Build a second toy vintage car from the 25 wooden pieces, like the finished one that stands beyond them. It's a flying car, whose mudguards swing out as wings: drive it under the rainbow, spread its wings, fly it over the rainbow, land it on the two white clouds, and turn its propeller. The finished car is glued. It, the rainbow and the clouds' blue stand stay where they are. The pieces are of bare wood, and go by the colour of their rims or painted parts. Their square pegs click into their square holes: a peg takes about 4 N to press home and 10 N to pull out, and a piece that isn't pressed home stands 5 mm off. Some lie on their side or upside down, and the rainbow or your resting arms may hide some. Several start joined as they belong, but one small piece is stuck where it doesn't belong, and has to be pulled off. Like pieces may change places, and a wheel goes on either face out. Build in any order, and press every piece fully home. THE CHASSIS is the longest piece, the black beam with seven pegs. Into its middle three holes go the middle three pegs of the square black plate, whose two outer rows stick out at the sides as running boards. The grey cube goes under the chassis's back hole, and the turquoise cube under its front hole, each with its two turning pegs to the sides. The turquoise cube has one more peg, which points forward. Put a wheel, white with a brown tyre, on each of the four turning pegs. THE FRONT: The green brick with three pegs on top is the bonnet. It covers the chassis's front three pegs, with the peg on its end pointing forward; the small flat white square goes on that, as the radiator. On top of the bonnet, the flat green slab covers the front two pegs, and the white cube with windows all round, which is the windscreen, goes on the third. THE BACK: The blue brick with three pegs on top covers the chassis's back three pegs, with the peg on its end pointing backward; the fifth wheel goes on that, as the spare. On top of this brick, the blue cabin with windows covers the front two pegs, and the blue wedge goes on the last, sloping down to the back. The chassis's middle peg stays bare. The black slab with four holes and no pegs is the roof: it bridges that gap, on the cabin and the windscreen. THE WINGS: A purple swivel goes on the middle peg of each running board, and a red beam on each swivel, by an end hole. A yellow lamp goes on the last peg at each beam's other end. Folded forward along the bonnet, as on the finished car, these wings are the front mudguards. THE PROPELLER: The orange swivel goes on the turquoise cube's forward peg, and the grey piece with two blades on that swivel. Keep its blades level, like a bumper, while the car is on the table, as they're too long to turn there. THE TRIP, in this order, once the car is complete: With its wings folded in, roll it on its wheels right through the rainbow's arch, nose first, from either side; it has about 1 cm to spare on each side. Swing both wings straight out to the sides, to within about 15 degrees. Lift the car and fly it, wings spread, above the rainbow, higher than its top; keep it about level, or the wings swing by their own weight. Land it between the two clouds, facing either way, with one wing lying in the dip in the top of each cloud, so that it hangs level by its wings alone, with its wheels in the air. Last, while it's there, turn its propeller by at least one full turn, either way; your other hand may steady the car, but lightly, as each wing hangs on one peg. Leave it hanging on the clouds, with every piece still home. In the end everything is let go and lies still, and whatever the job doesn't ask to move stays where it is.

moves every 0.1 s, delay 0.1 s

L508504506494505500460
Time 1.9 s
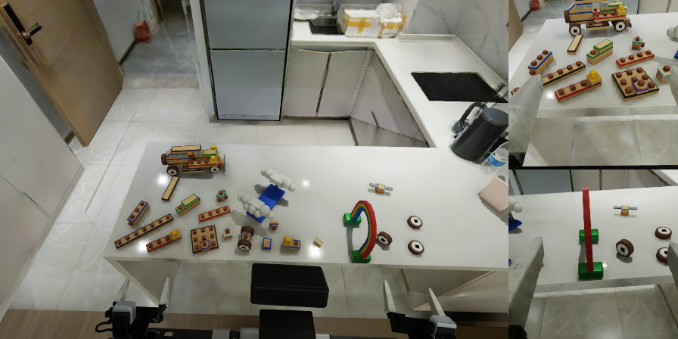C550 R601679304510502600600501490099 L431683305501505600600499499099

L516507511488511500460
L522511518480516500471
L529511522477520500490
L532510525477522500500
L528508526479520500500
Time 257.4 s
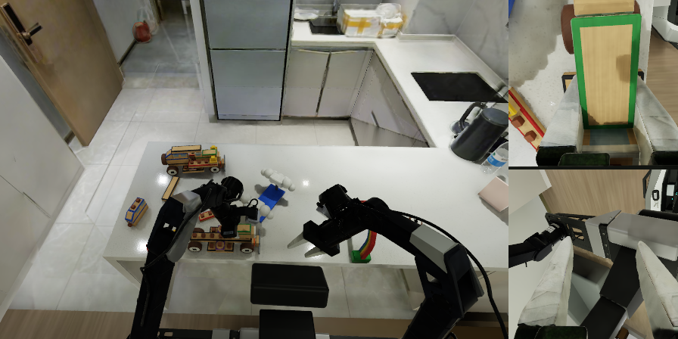C550 R532682326441581494579556477049 L487714357527596500499500400031

L501508499
L500504499
L500503499
L500502499
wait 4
L501503500500500499490
L502504499
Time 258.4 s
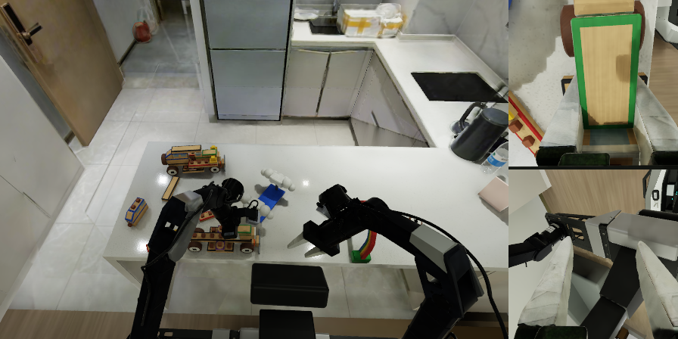C550 R532682326441581494579556477049 L487716357527596500499500400031

L502504499
L501503499
L500503500
L500503500
L501503500
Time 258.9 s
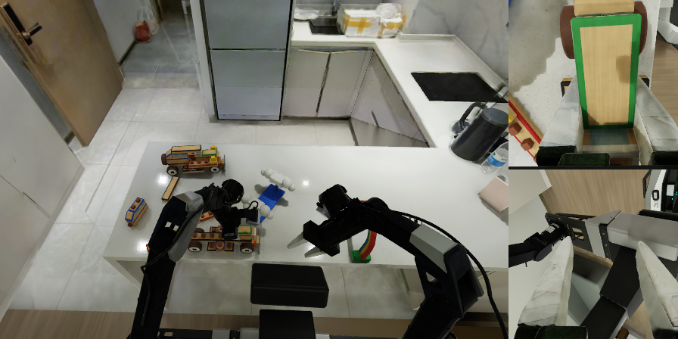C550 R532682326441581494579556477049 L487717358528596500499501400031

L501502500
L501502500
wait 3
L499507498499501501490
L497514496498500502490
L495520492495500503490
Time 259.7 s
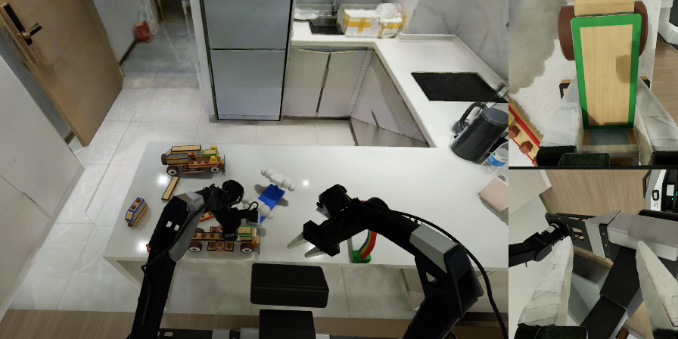C550 R532682326441581494579556477049 L487718357528596500499500400031

L493526488493500504490
L491530486491500506490
L489533484490500507490
L491529485490500506490
L491529485490500506490
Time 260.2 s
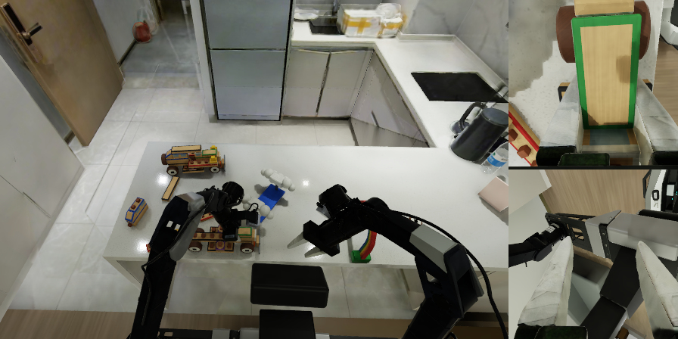C550 R532682326441581494579556477049 L487720357528596500499500400031

L494519490494500504490
L498509495497500502490
L500503498499500500490
L501497501501500499490
L501498500
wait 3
L499500500500500500525
L499499500500500500525
L500500500500500500521
L500500500499500500505
hold
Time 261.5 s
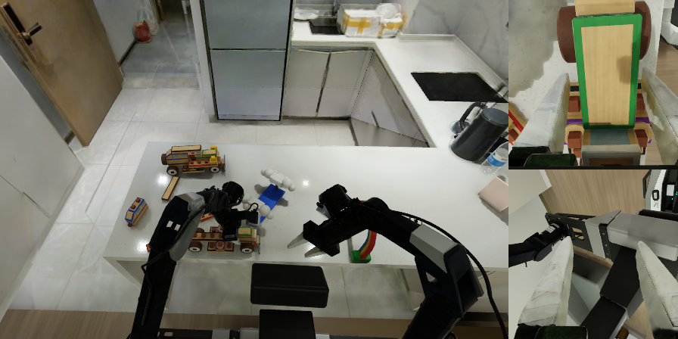C550 R532682326441581494579556477049 L487720358528596500499501400055

hold
L499500498
L499487498
L500473499
L492464502501498500500
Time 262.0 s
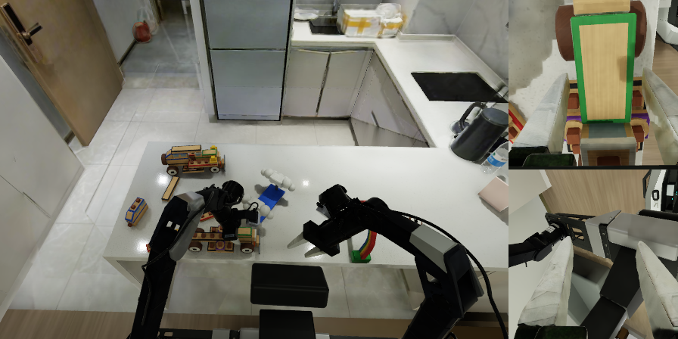C550 R532682326441581494579556477049 L487717357528596499499499400056

L483459504502496499500
L467466506501493500500
L457472508501491500500
L445476509500487500500
L438475510500485500500
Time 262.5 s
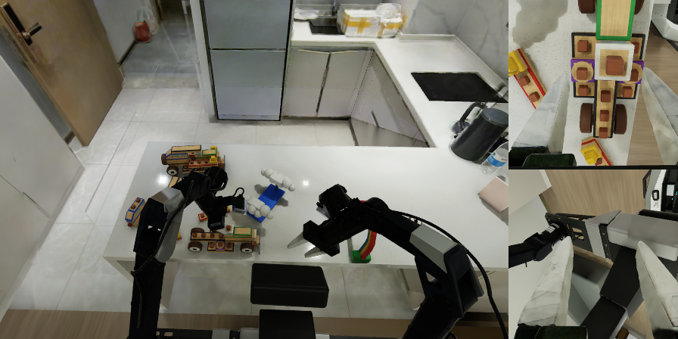C550 R532682326441581494579556477049 L474702360528596502509500400056

L433476511500483500500
L432478511500482500500
L431483512500481500500
L430487513500480500500
L430495514500479501500
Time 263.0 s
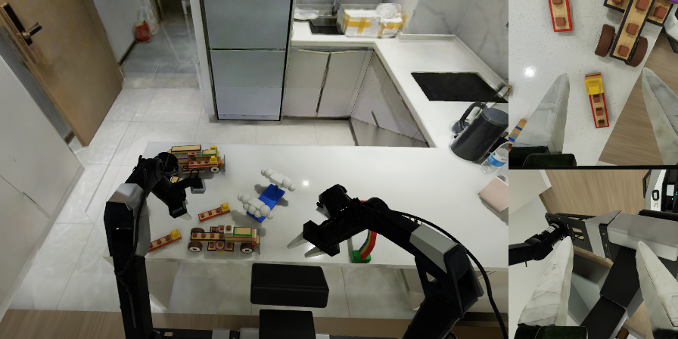C550 R532682326441581494579556477049 L445693365526596510535500406056

L429501514499478501500
L431510515499477500500
L431517516500476500500
L436528515499476500500
L439536516499475500500
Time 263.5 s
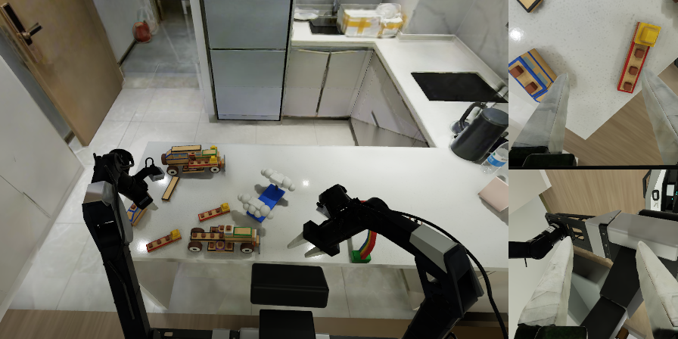C550 R532682326441581494579556477049 L408695375519596519571500430056

L447544515499477501500
L453549514499479501500
L466546510499483500500
L475544508499486500500
L485535505499490500500
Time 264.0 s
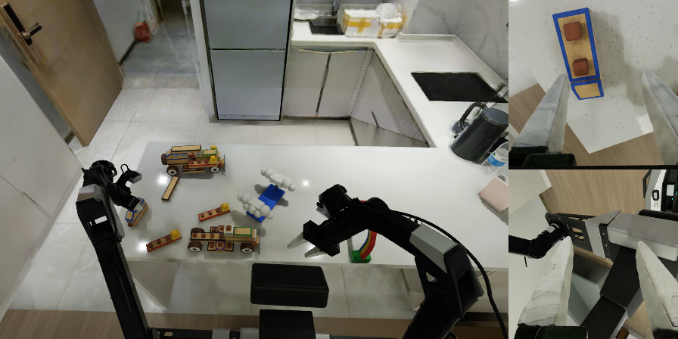C550 R532682326441581494579556477049 L386716383511596525592500461056

L492527503499493500500
L496515500499497500500
L498505499
hold
hold
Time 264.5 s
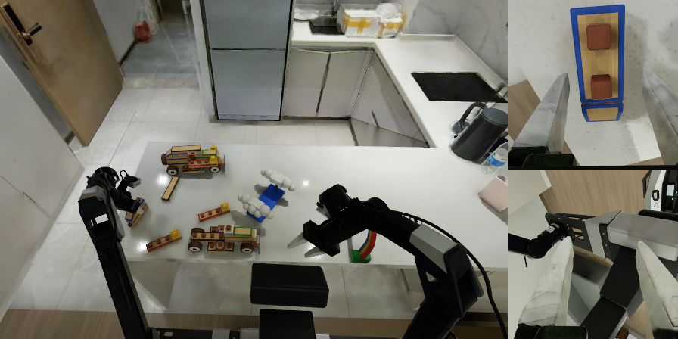C550 R532682326441581494579556477049 L383725384509596525595499469056

hold
L498512501
L498524503500499501500
L500530503
L502528501
L502515501
L502505501
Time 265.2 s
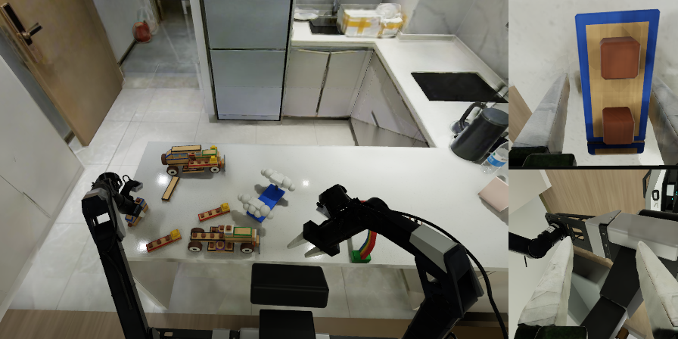C550 R532682326441581494579556477049 L382734386508596525595500470056

L502501501
hold
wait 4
L500500500500500500460
L500500500500500500460
L500500500500500500460
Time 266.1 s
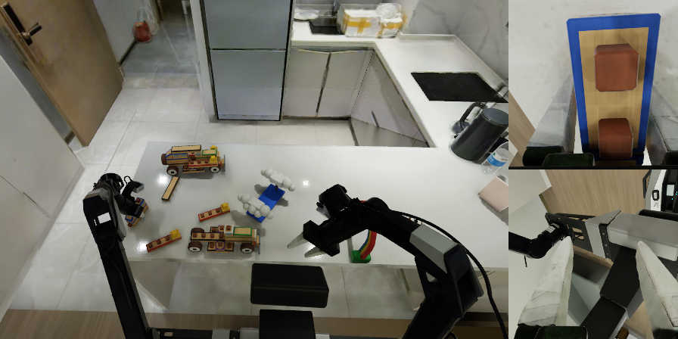C550 R532682326441581494579556477049 L383735386508596525595500470037

L500500500500500500470
L500500500500500500470
L500500500500500500470
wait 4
L500491500
L500481500
L499473501
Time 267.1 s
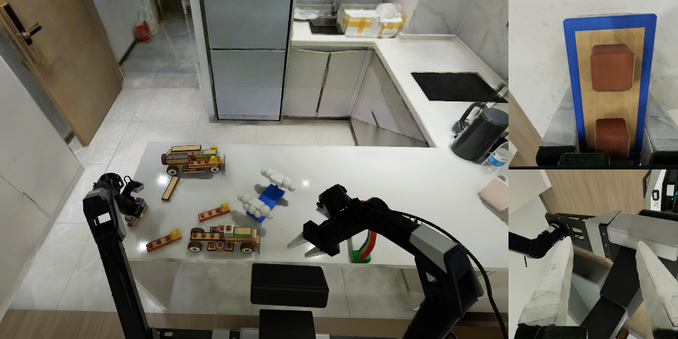C550 R532682326441581494579556477049 L383734385509597524595499470031

L499468502
L499478502
L499490501
L499498500
hold
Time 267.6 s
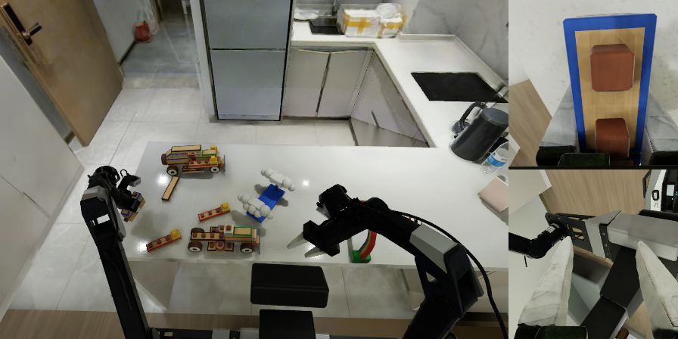C550 R532682326441581494579556477049 L383725386508596525595500470031

hold
R515500500502501499525
R529500501504503498525
R551501504506506497513
R565502506508508496500
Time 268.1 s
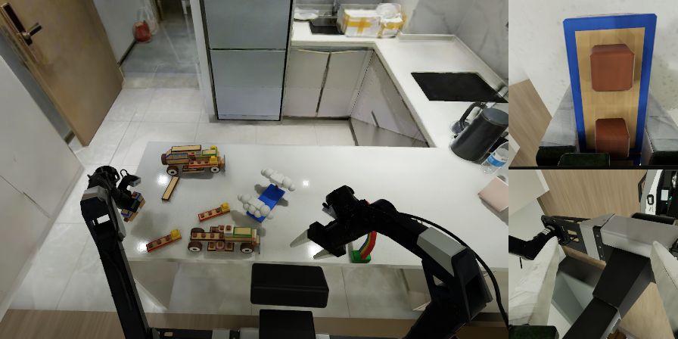C550 R538683327442582498580556479073 L383725386508596525595500470031

R574506509508511494500
R576508509508511494500
R576510511508511493500
R575511513508512492500
R574513516507512491500
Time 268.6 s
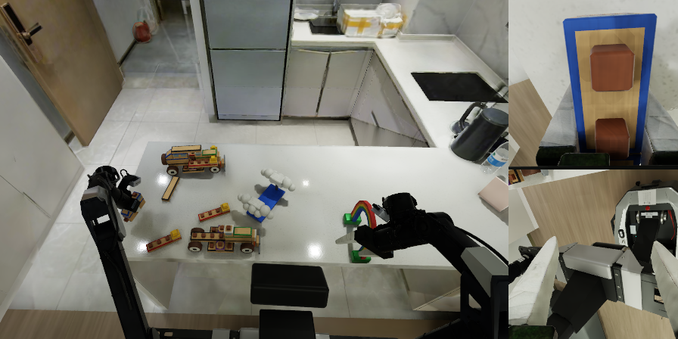C550 R574686332453586519583551478074 L383725386508596525595500470031

R573515518507512491500
R571518522507512490500
R571521524506512489500
R567523526505511489500
R564524528505511489500
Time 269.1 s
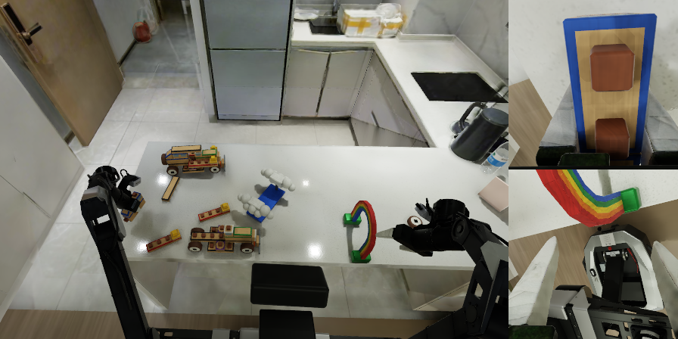C550 R609693342474589538587538469074 L383725386508596525595500470031

R561527531504511488500
R561530534503511488500
R557533537502511487500
R555534540502511486500
R549535542501510487500
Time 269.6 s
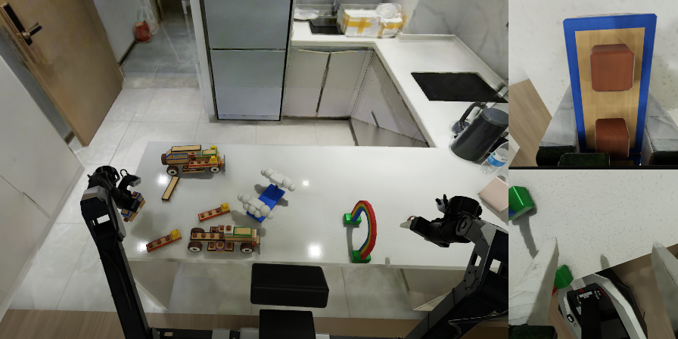C550 R636706356500590544587522456074 L383725386508596525595500470031

R545536543500510488500
R536533540499508489500
R527529537499506491500
R517522530500504493500
R511516523500503495500
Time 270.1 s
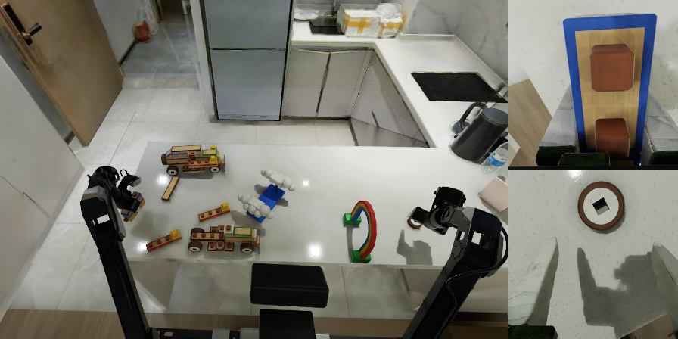C550 R658722374525588541581503442074 L383725386508596525595500470031

R504508512
R502502505
R501499501
hold
hold
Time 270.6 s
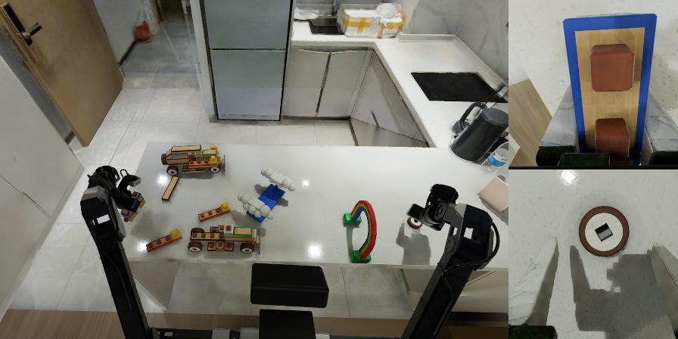C550 R661726380530587540580500440074 L383725386508596525595500470031

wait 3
R503510503
R506522506
R506527507
R505526505
R504513503
R503504501
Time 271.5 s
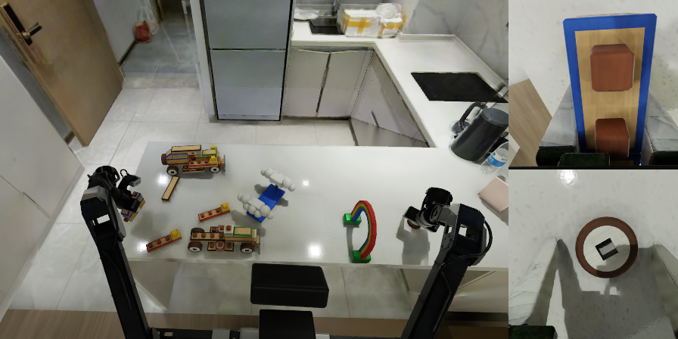C550 R662735382530587540580500440074 L383725386508596525595500470031

R502499501
R502499500
R502499500
R502499500
R502499499
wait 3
R502499499
hold
hold
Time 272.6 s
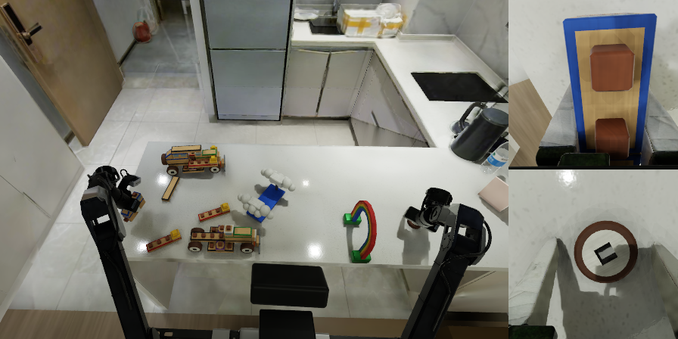C550 R663735383530587540580500440074 L383725386508596525595500470031

hold
R500500500500500500460
R500500500500500500460
R500500500500500500460
R500500500500500500460
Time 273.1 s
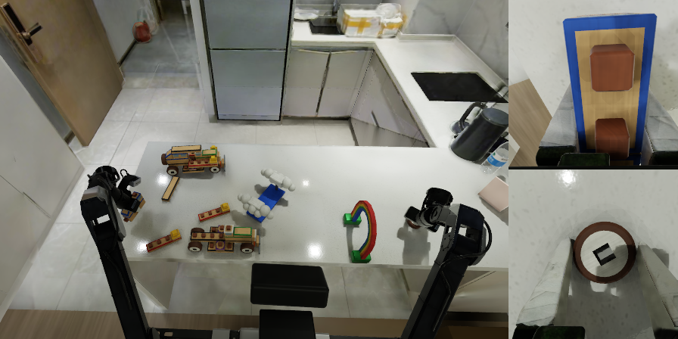C550 R663735383530586540580500440051 L383725386508596525595500470031

R500501500500500500460
R500500500500500500460
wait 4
R500491500
R500481500
R500473502
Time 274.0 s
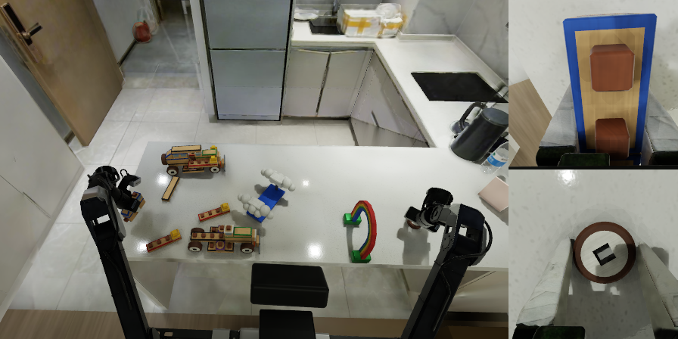C550 R663734382530587539580500440051 L383725386508596525595500470031

R501469503
R501481502
R500493501
hold
hold
